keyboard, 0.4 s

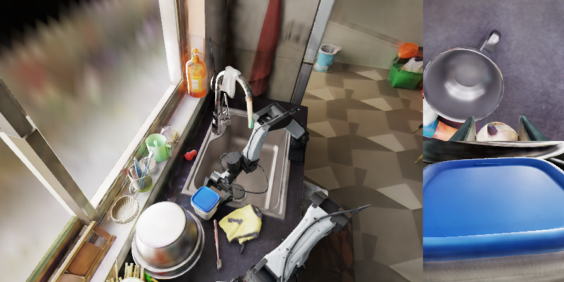R -2 930 523, -62 17 -76, -77 1 64, 90. L 95 869 149, -11 99 5, 7 -5 100, 30. Camera 982, 0 74 68, 100 0 0

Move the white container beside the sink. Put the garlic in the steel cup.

R> f3 x41 L> d1 f2 s9 l1 x30
